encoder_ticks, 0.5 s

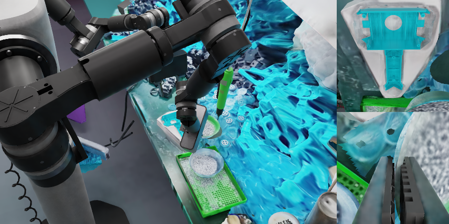R joints 9 95 -57 -93 30 23 20, 491 -168 85, 39 36 -84, 63 56 54, 3. L joints -123 -101 148 -92 -30 104 -158, 474 28 143, 0 -22 -97, 100 -3 1, 59. Camera 28 -897 1026, 31 65 -69, 90 -43 0
2149,3131,1396,987,2394,2313,2279,3,649,903,3737,1006,1704,3228,254,59

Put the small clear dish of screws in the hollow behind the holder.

2112,3149,1385,1040,2393,2300,2277,0,649,903,3737,1006,1704,3228,254,60
